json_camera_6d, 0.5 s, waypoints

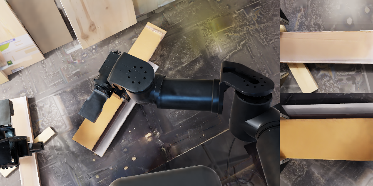R -73 -5 1085, 0 23 97, -85 -51 12, 68. L -337 174 1058, 0 22 98, 98 -21 4, 81. Camera 1093, 0 -22 -98
{"right": {"position": [-0.073, -0.005, 1.085], "rotation": [-0.520, 0.832, -0.192, -0.854, -0.506, 0.120], "gripper": 0.068}, "left": {"position": [-0.337, 0.174, 1.058], "rotation": [-0.211, -0.954, 0.213, 0.977, -0.207, 0.042], "gripper": 0.081}}

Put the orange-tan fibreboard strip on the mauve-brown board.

{"right": {"position": [-0.073, -0.005, 1.085], "rotation": [-0.521, 0.832, -0.190, -0.854, -0.507, 0.119], "gripper": 0.096}, "left": {"position": [-0.338, 0.175, 1.059], "rotation": [-0.213, -0.953, 0.215, 0.977, -0.208, 0.043], "gripper": 0.041}}
